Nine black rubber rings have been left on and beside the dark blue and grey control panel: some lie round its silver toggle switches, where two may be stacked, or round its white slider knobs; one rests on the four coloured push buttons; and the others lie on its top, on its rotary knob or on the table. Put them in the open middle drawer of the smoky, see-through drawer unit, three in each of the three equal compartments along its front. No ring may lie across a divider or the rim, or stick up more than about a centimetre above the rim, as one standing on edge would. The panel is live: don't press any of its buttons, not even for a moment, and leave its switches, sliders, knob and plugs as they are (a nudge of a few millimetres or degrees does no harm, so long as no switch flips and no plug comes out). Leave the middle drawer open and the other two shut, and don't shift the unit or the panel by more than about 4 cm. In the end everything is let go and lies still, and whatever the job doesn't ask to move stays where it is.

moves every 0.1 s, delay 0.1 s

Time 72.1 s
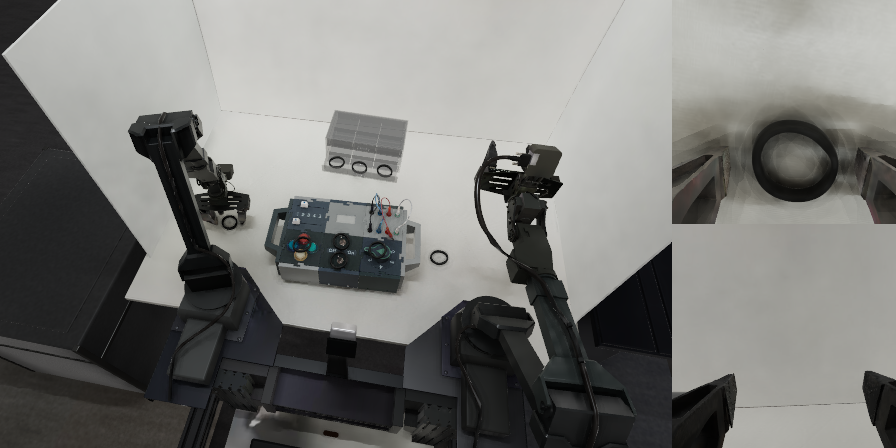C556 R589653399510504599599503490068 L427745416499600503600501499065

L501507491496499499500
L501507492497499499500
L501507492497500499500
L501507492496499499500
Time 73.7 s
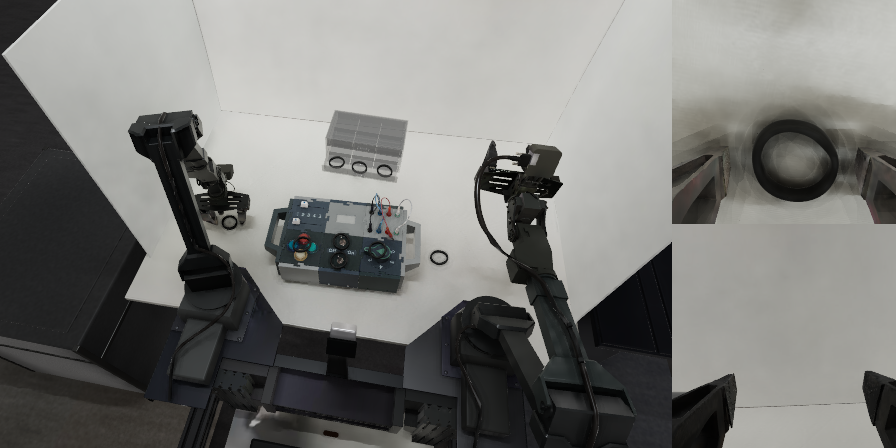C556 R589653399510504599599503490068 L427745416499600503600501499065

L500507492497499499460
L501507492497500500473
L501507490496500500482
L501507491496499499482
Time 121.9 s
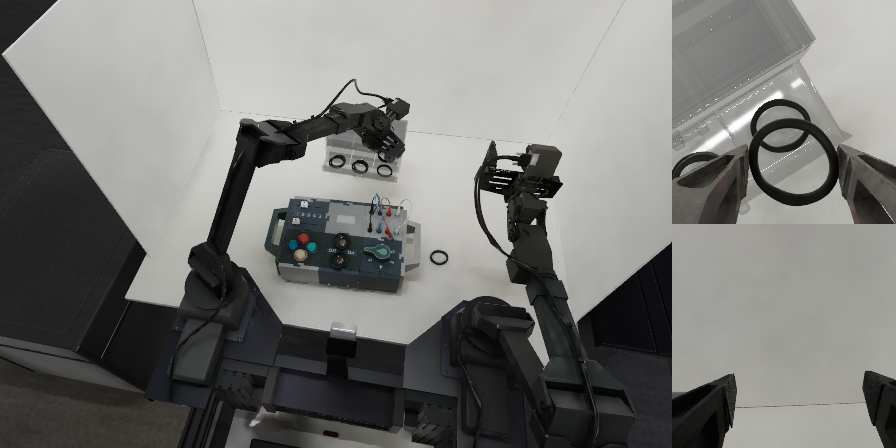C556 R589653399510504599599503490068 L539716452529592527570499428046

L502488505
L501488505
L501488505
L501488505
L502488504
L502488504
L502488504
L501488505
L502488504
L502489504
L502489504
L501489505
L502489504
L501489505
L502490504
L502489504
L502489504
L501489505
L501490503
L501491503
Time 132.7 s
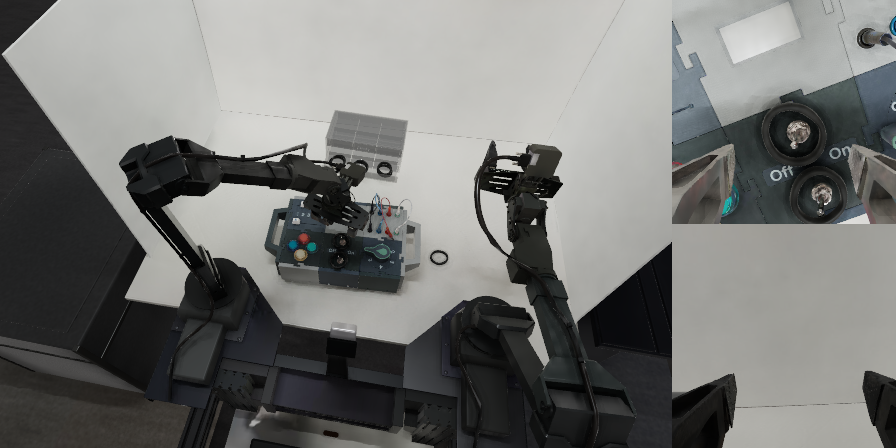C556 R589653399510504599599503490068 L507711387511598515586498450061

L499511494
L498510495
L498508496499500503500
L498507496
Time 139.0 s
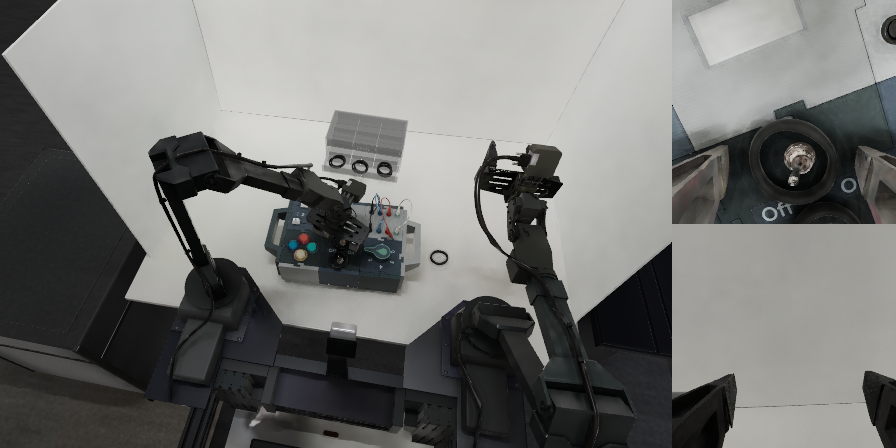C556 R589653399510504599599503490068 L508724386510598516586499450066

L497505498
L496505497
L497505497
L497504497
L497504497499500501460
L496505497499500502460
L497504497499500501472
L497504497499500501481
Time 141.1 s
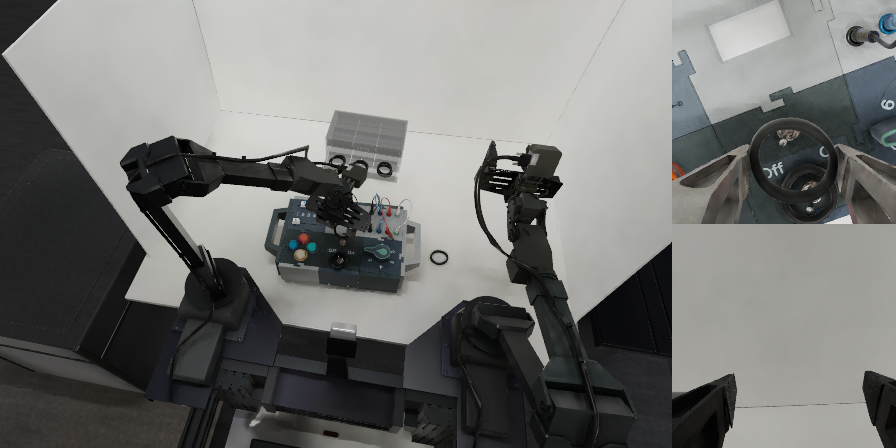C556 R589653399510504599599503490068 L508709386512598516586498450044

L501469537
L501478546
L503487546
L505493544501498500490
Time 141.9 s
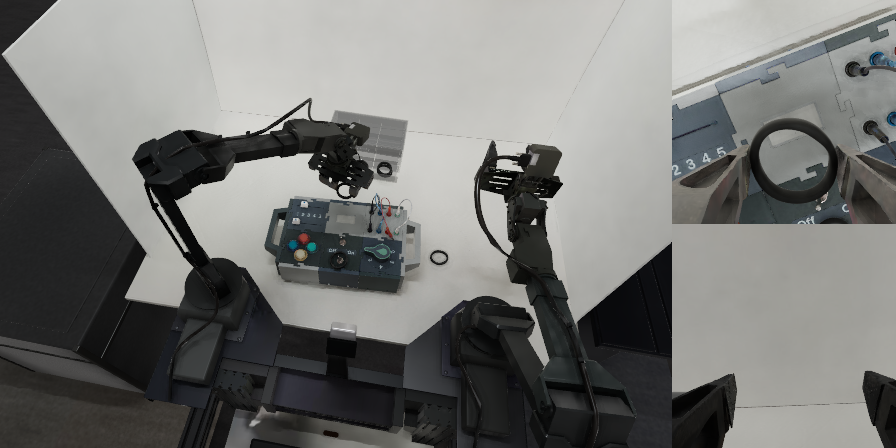C556 R589653399510504599599503490068 L510699409512598517586498450044

L505501532
L507502531500499501490
L511504534
L512507541
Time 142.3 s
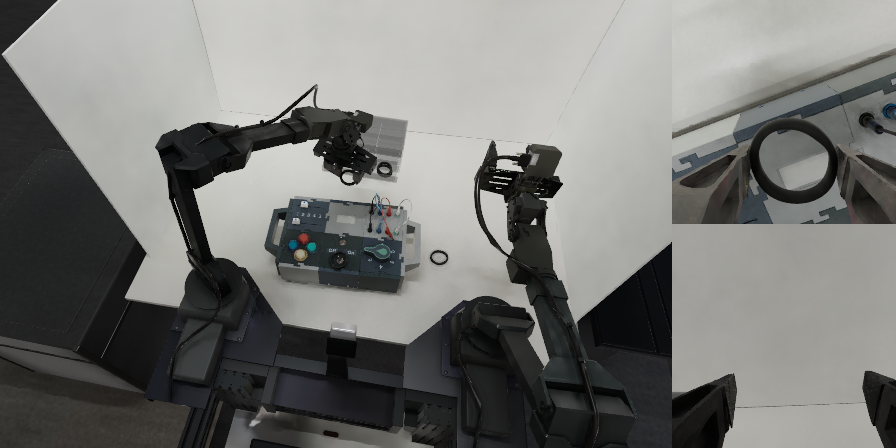C556 R589653399510504599599503490068 L513701420511598517587498450044

L508504530
L509504529500500500490
L514506533
L517508538499500501490
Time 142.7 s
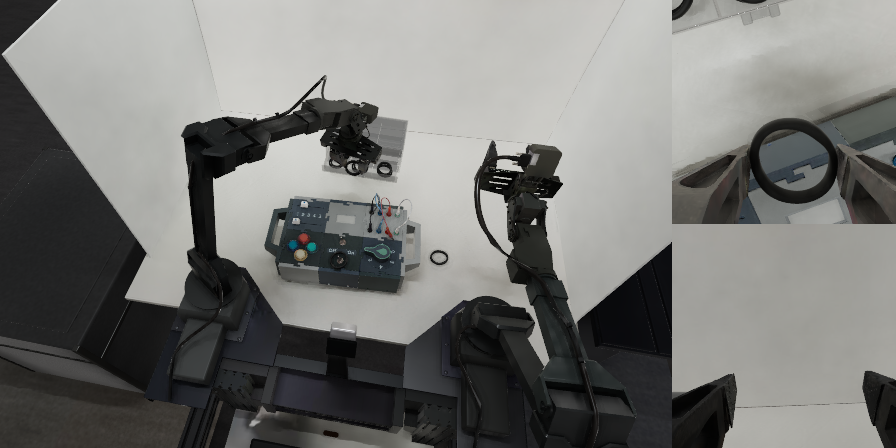C556 R589653399510504599599503490068 L516703431510598516587499450044

L511505528
L513505527
L518506530
L522508535500501500490
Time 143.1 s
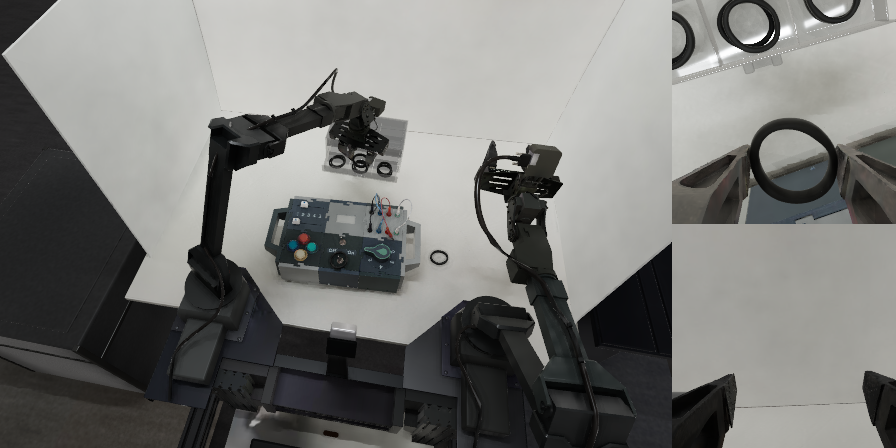C556 R589653399510504599599503490068 L522707440509599515587499450044

L515504526
L517503522
L520502521
L521503520
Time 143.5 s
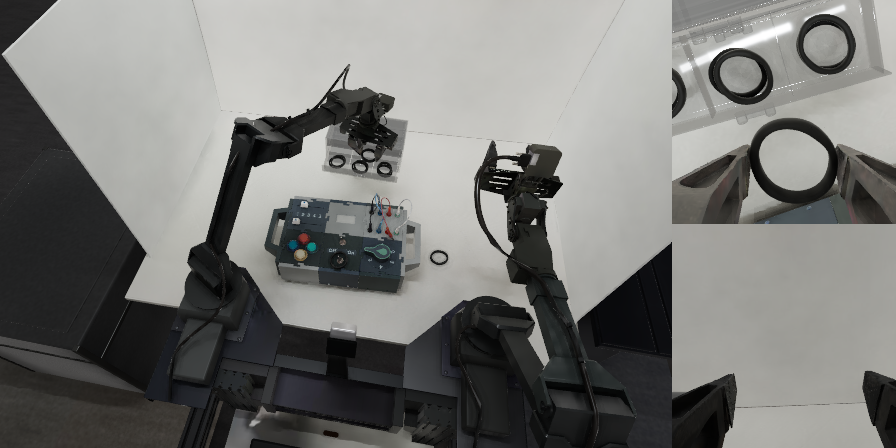C556 R589653399510504599599503490068 L528711449508599514586500449044

L519500517
L515497511
L514495507
L514495504
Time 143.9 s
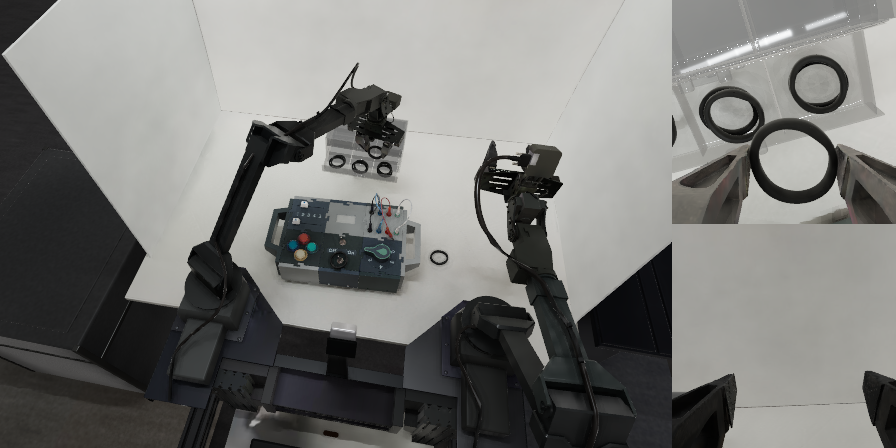C556 R589653399510504599599503490068 L532714454508599513586500450044

L515495502
L515495501
L514495501
L513495501
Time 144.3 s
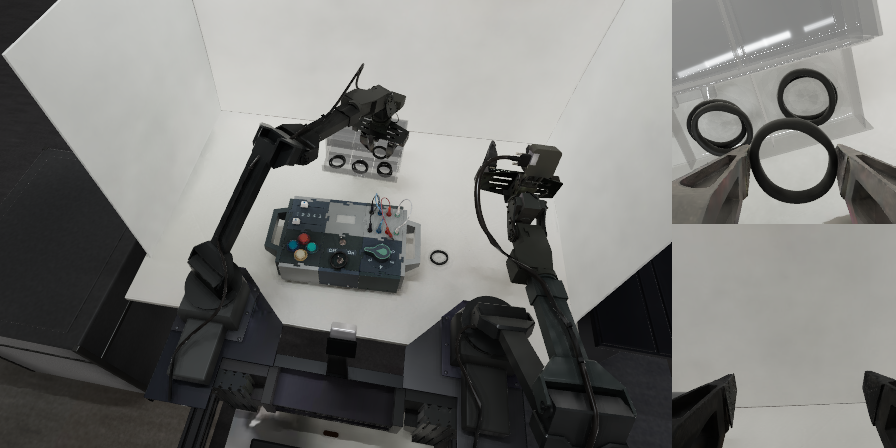C556 R589653399510504599599503490068 L536715455508599513586500449044

L512495501
L511493500
L507492501
L506492500
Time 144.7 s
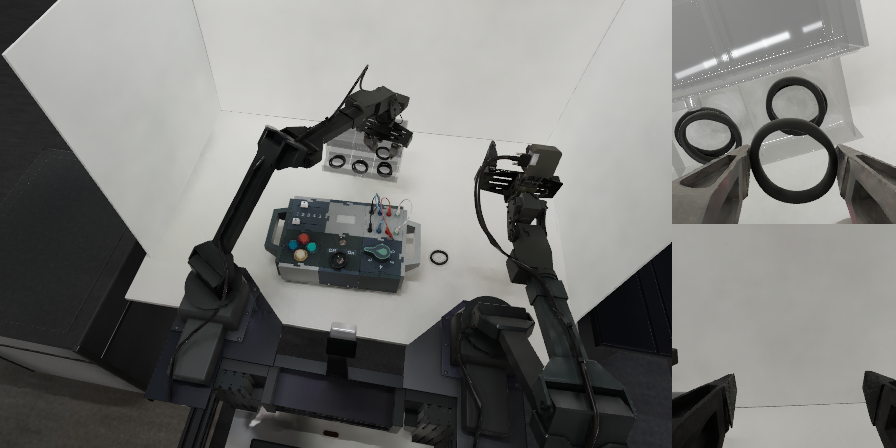C556 R589653399510504599599503490068 L538716455508599513586500449044

L505492500
L505492500
L505492500
L505492500
L505492500
L504492501
L503494500
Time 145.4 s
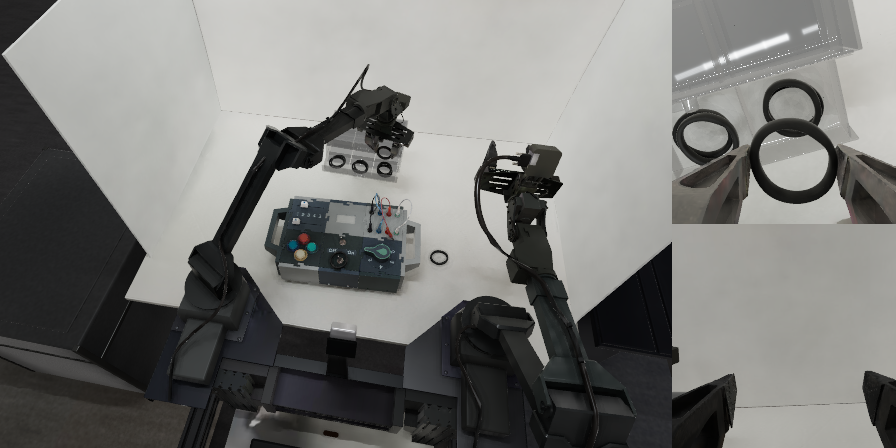C556 R589653399510504599599503490068 L539715455508599514586500449044

L501495501
L500497500
L500496500
L500497500
L500497500
L500497500
L500497500
L500497500
L500497500
L499497501
L500497500
L500497500
L500497500
L500498500
L500498500
hold
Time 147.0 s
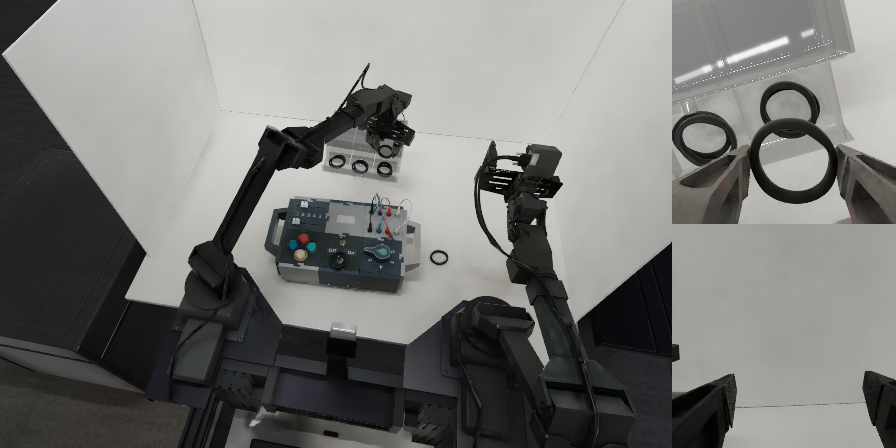C556 R589653399510504599599503490068 L539714455509599514586500449044

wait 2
L501511500
L501521500
L502526500
L501522499
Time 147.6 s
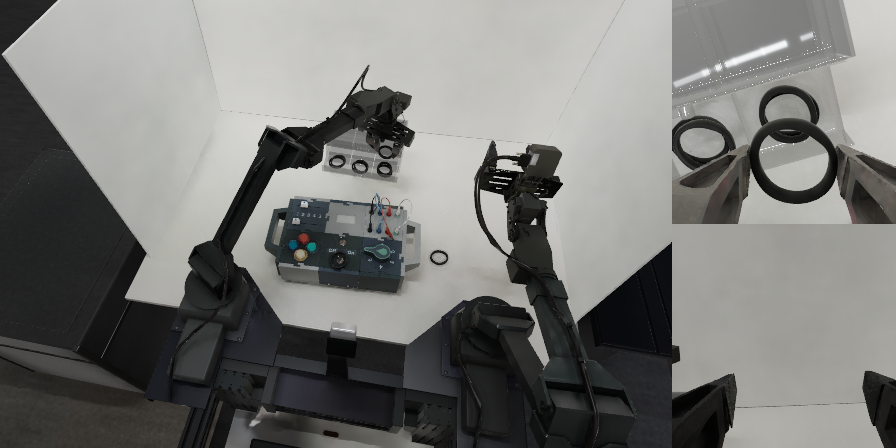C556 R589653399510504599599503490068 L540716455510598516586499449044

L500524499
L500525499
L499527500
L498525500
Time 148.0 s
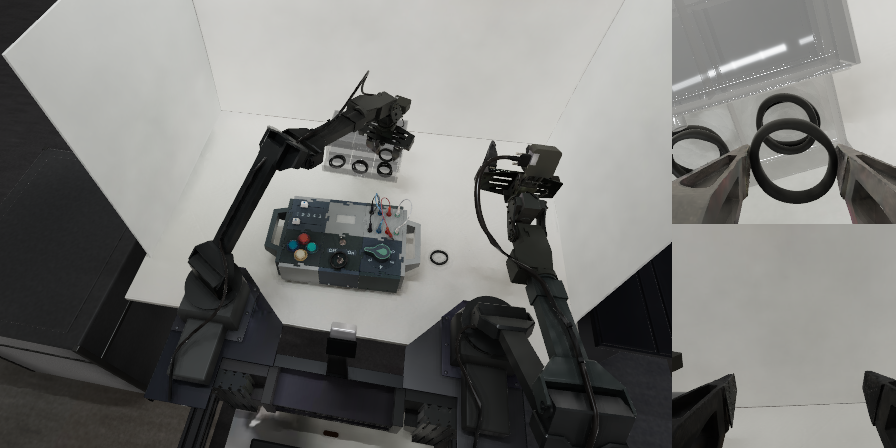C556 R589653399510504599599503490068 L540719456511598516586499449044

L498523500
L498520499
L498520499
L498520499
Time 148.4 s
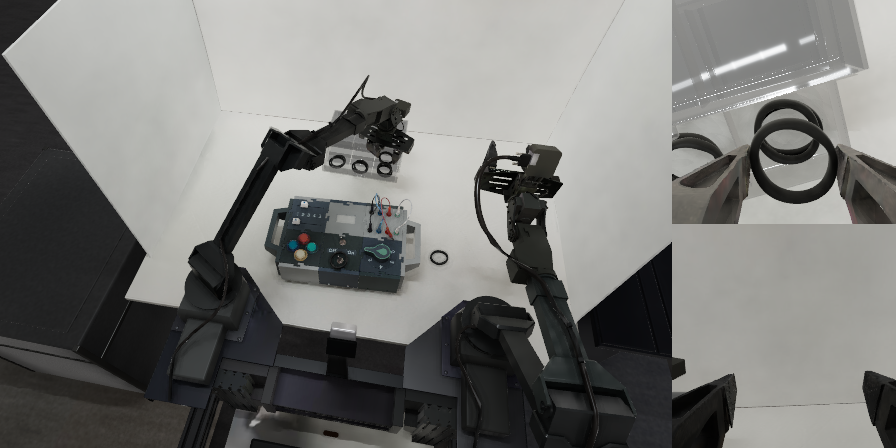C556 R589653399510504599599503490068 L541722456511598516586499449044

L497522500
L497520499
L497516499
L497514499
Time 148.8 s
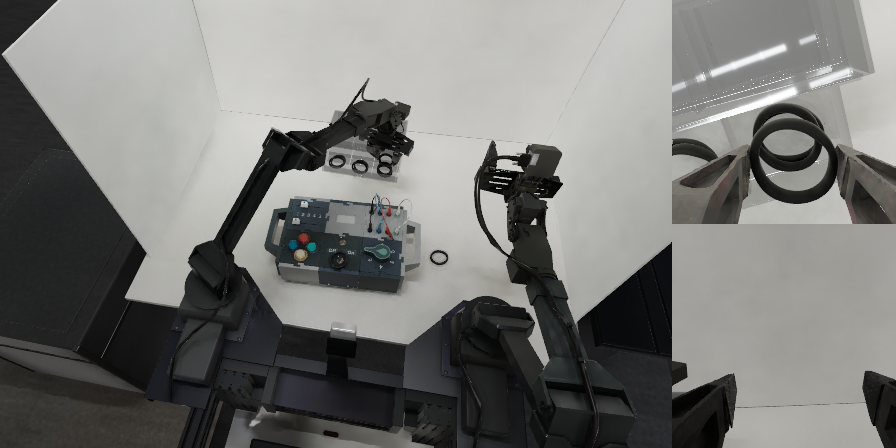C556 R589653399510504599599503490068 L541724456511598516586499449044

L497514499
L497514499
L497514499
L497514499
L497513499
L497513499
L497513499
L498512499
L497514498
L497512499
L497513499
L498512499
L498512499
L498513499
L498512499
L498513499
L497513499
L498512499
L497513499
L498512499
L498512499
L497512499
L496517500
L497522501
L496521500
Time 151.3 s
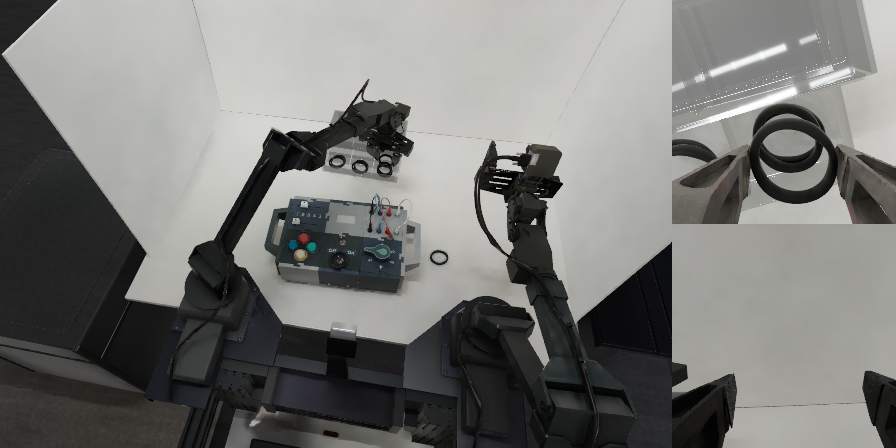C556 R589653399510504599599503490068 L541725456511598516586499449044

L496518499
L496514500
L497513499
L496513500498500502514
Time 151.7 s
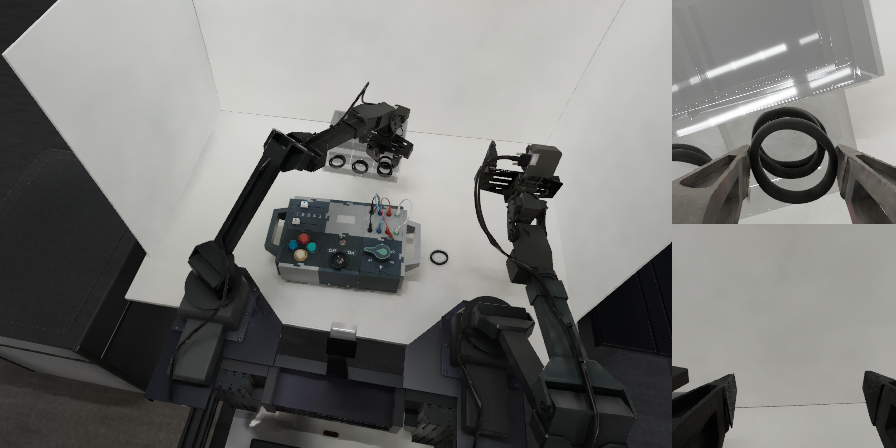C556 R589653399510504599599503490068 L541727456511598516586499449044

L497514500498500502508
L497512500499500501505
L498511501
L498511500
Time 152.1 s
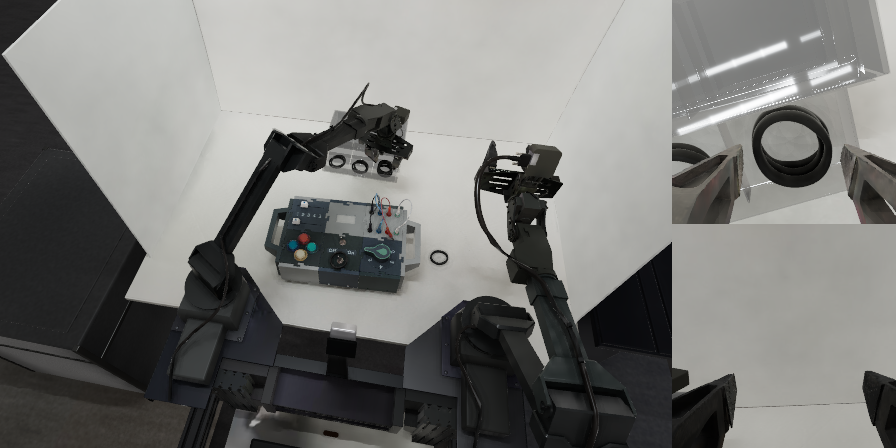C556 R589653399510504599599503490068 L541728456510598516586499449052

L497509500
L497510500
L500495502500500500500
L502479506502500498500
L494475503
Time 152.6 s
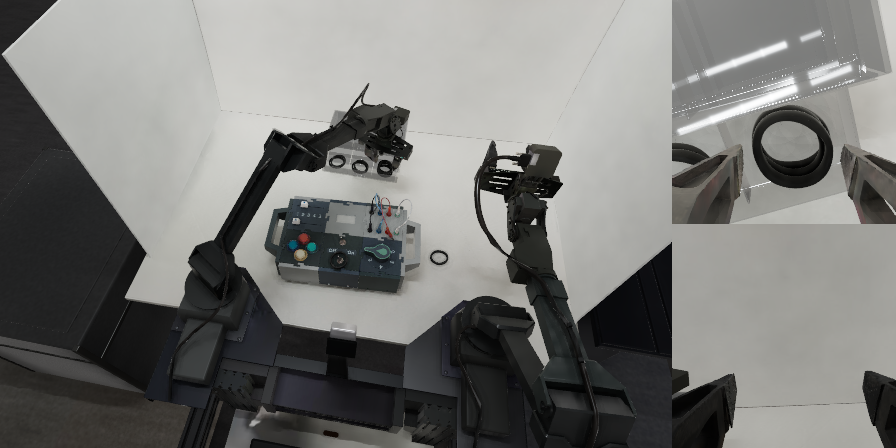C556 R589653399510504599599503490068 L540728456510598515586499449052

L486473498
L474480491
L464487488500501500500
L464490489
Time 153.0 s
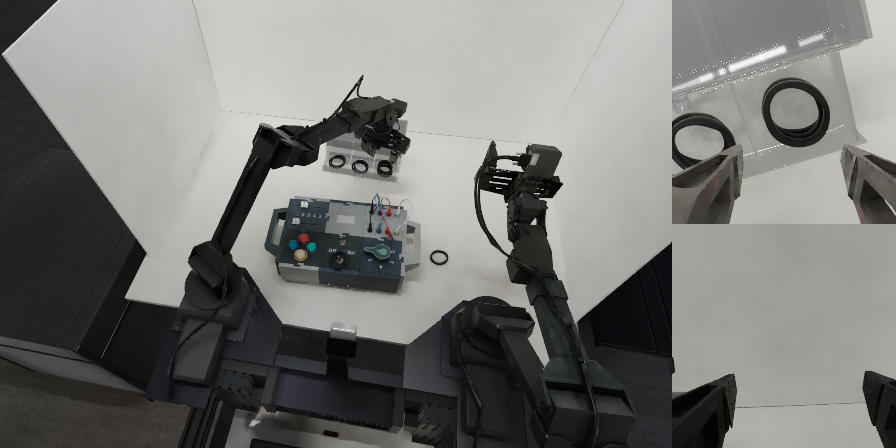C556 R589653399510504599599503490068 L536719453512598517586499448052

L463493487501500501500
L463494483501501501500
L463494480501502500500
L473498487
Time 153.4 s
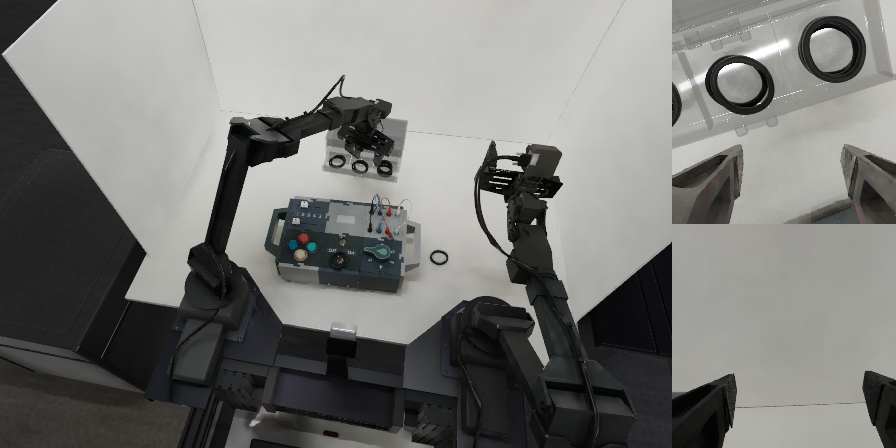C556 R589653399510504599599503490068 L525714447512598518585499447052

L473499486500501500500
L470499481500502501500
L467497477500503501500
L475500484
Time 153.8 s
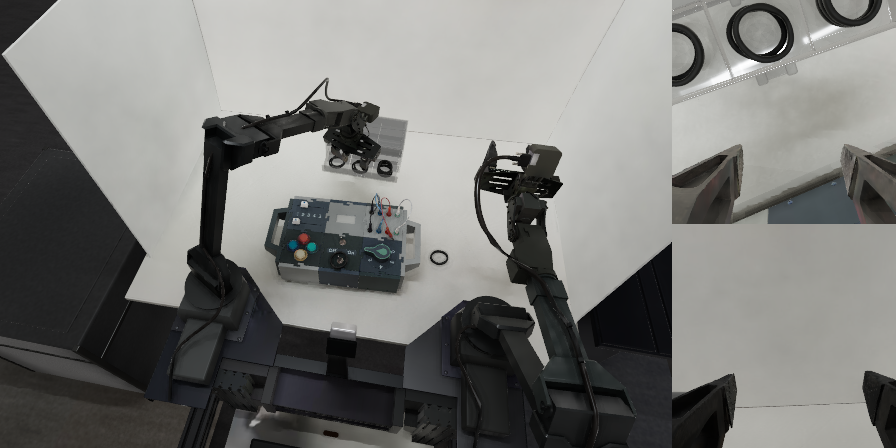C556 R589653399510504599599503490068 L516711440514597520583500445052

L476502482500502501509
L474503476500502501509
L470501472500503501506
L478503481
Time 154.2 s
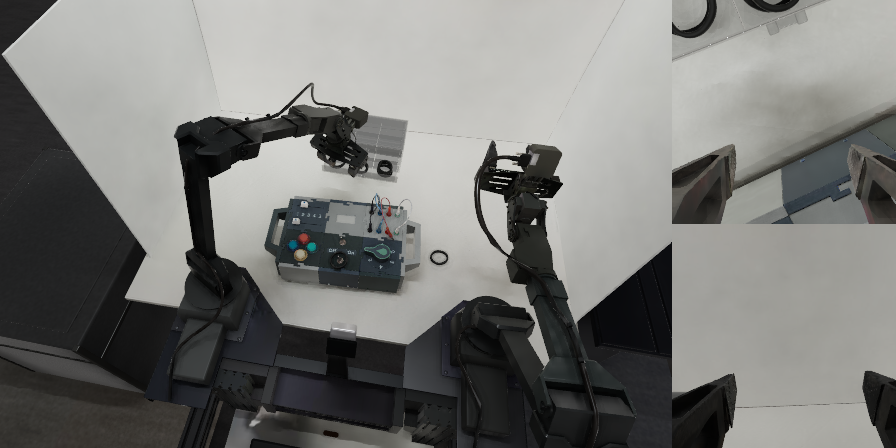C556 R589653399510504599599503490068 L508708431515597521581500442060

L480506479499502501500
L478507473
L476506466498503501500
L484507476498502501500
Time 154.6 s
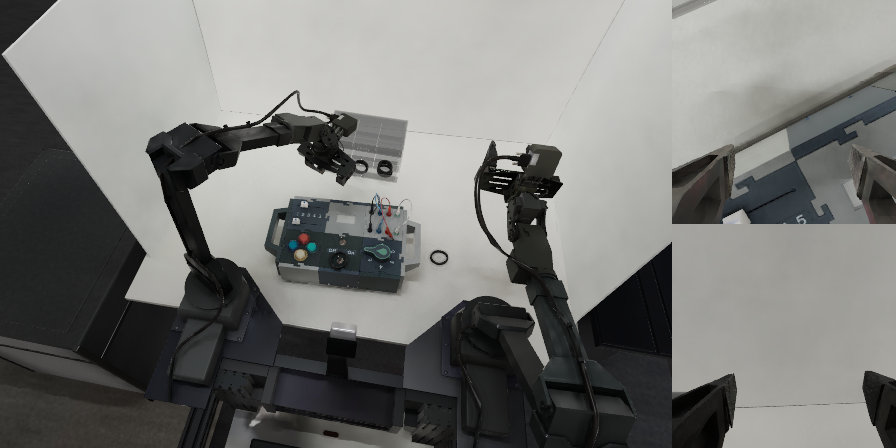C556 R589653399510504599599503490068 L501706423516596522580500440061

L487509474498503502500
L487510467498504502500
L487509460498505502500
L490510472498503502500
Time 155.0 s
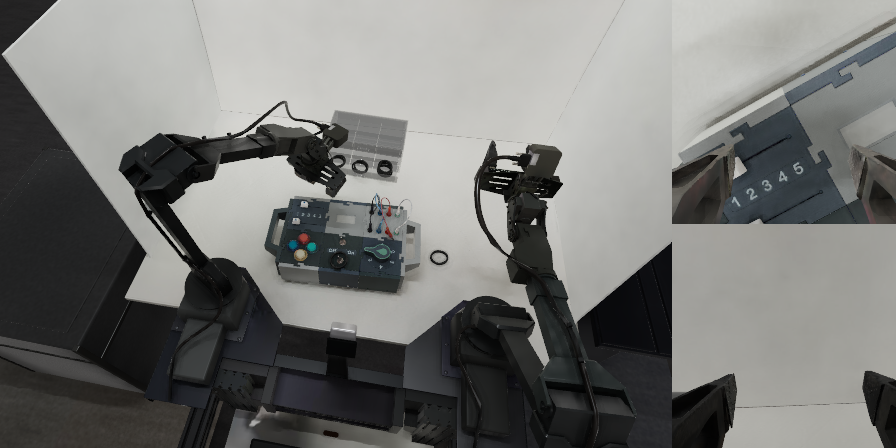C556 R589653399510504599599503490068 L496705412517596522578500437061

L493511471498502502500
L494512465498503502500
L494512458497504502500
L495512470497503503500
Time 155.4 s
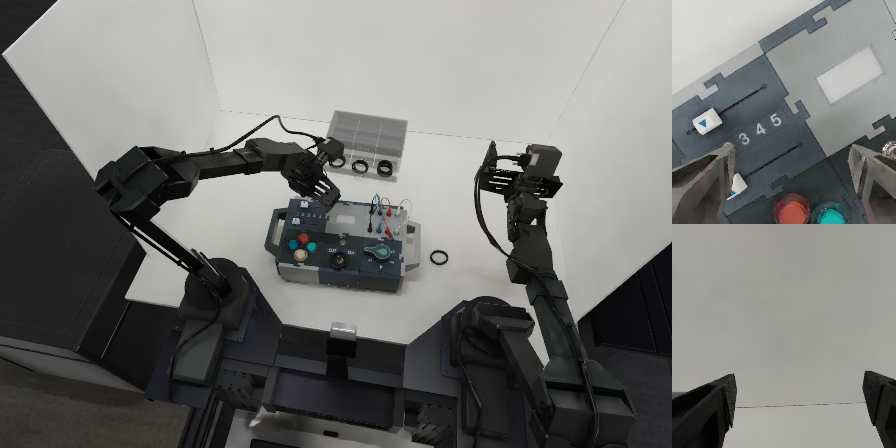C556 R589653399510504599599503490068 L494704401519596522576500435061

L498514471497503503500
L502515466497503503500
L505516459498505503500
L503515470498504504500
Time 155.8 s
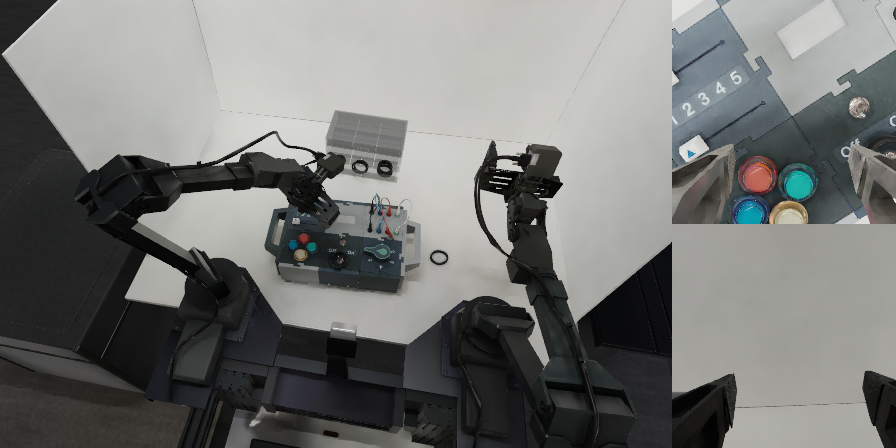C556 R589653399510504599599503490068 L495705389520596521574499432061

L506516475498503504500
L508518477498501504500
L511518475498502503500
L509518478498503504500
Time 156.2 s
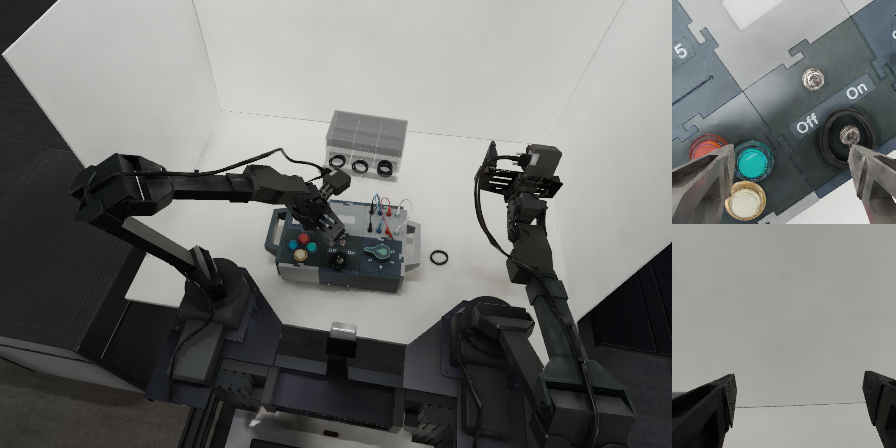C556 R589653399510504599599503490068 L498707380522595520572498431061

L505516486498502505500
L504518490498501505500
L505517493498501505500
L505516494499501505500
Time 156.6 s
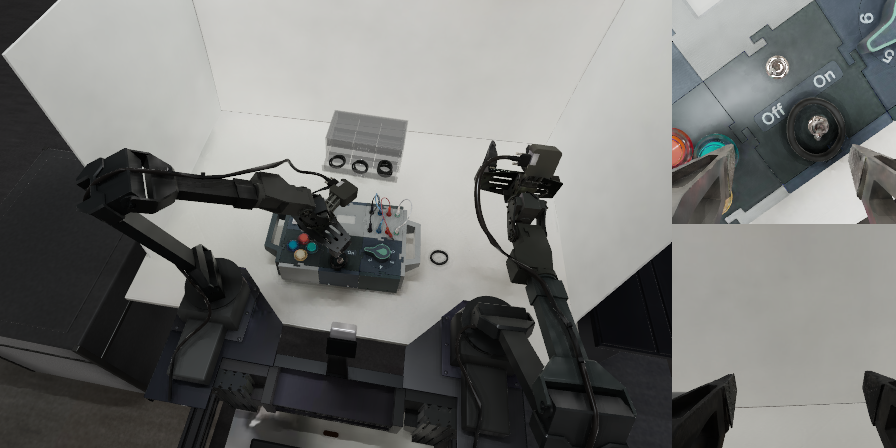C556 R589653399510504599599503490068 L501709374522596519571498429061

L505516495499500505500
L506514496499500504500
L507513496499501503500
L507513496499501503500
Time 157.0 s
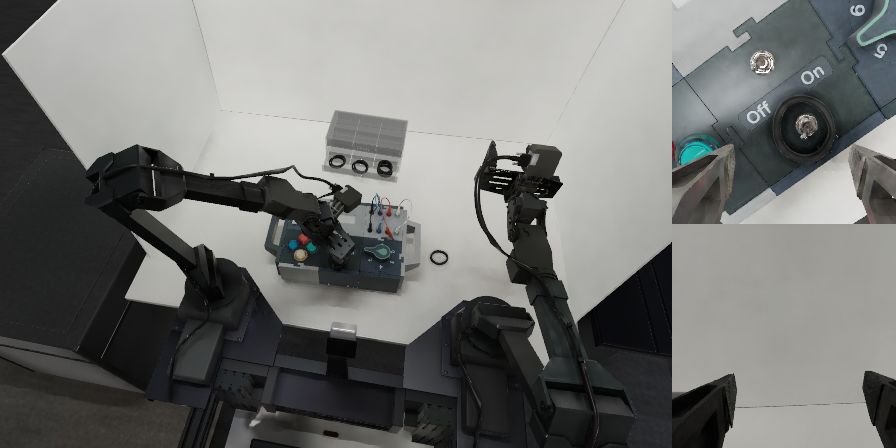C556 R589653399510504599599503490068 L503711372521596519571498429061

L505512497499500503500
L503511499499500504500
L502509501500501504500
L501509501500500503500
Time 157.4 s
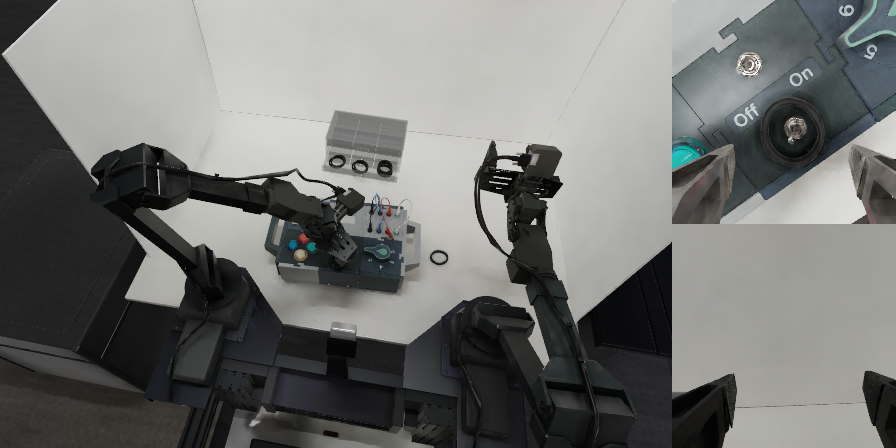C556 R589653399510504599599503490068 L505712371522596519570498429061

L500509501499500504500
L500510500499500504500
L500509500499500504500
L500509500499500504500
L500509500499501504500
L500510500499500504500
L500509501499500503500
L500509500499500503500
L500509500499500504500
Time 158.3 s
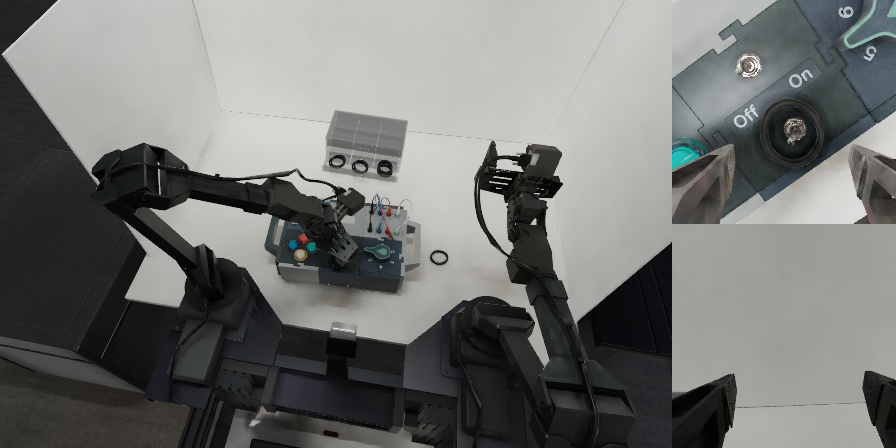C556 R589653399510504599599503490068 L505712371522596519571498429061

L500509500499501504500
L499510501499500504500
L500510500499500504500
L500509500499500504500
L500510500499501504500
L500509501499500503500
L500509501499500503500
L500509500499500504500
L499509500499500504500
L500509501499501504500
L500509501499501504500
L499510501499500504500
L499510500499500504500
L500519500499500504500
L502526501499501503500
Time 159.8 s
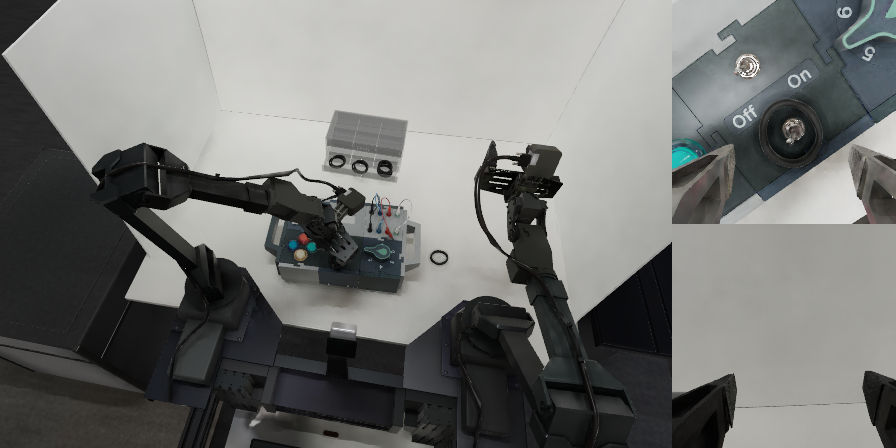C556 R589653399510504599599503490068 L505712371522596519571498429061

L501530501499501504500
L497525500499500505500
L495523500499500505500
L495523499499500505500
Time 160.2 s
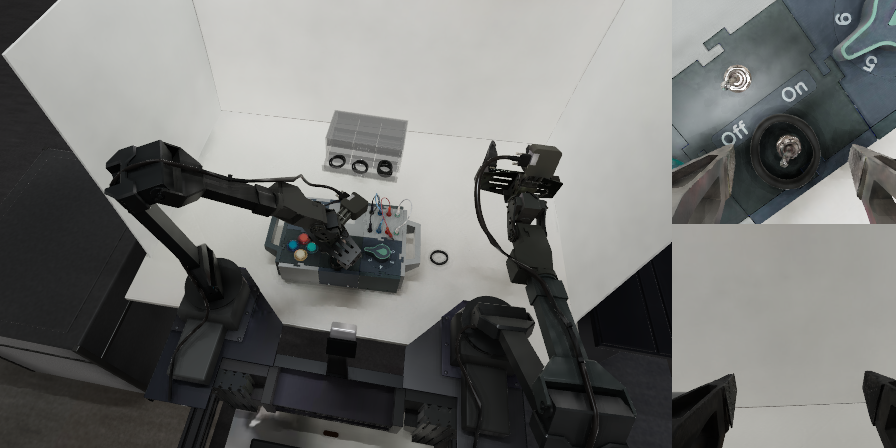C556 R589653399510504599599503490068 L507716372523596519570497429061

L494524499499500505500
L493523499499500505500
L494521499499500505500
L494520499499500505500
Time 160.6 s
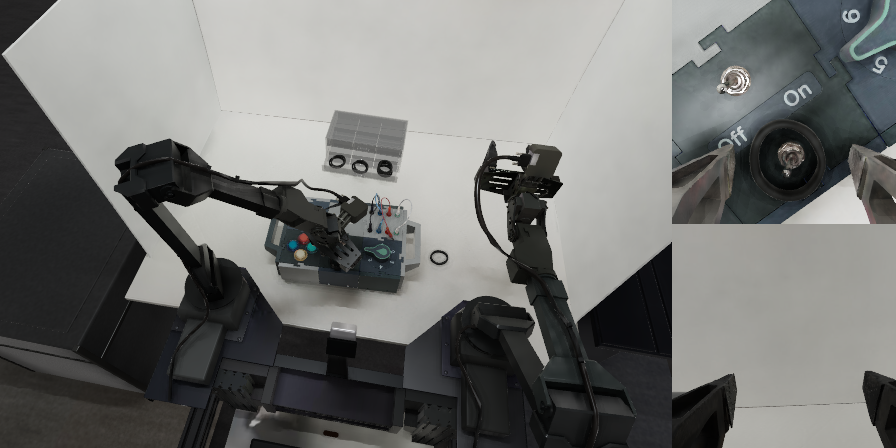C556 R589653399510504599599503490068 L507720372523595519570498429061

L493521499498500505500
L493520498498500505500
L493517498499500505500
L492515498499500505500
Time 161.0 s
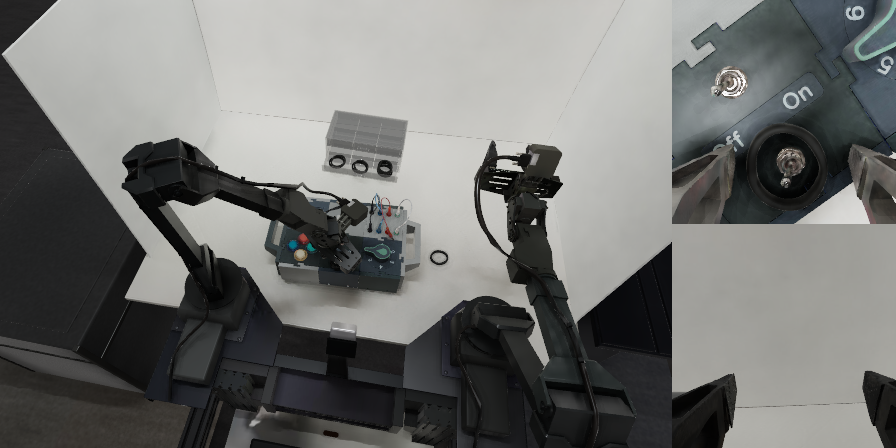C556 R589653399510504599599503490068 L507722372523595519570497429061

L493513499499500505500
L493513499499501505500
L494513498499501505500
L493513498498500505500
L493513498498500505500
L493513498499500505500
